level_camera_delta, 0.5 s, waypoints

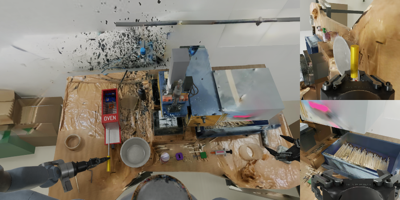R 580 920 275, -45 57 69, 85 3 53, 103. L -219 1096 229, 78 51 37, -52 85 -7, 18. Camera 1187, 0 88 47, 100 -1 0

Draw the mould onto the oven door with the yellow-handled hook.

L517495506500497481482
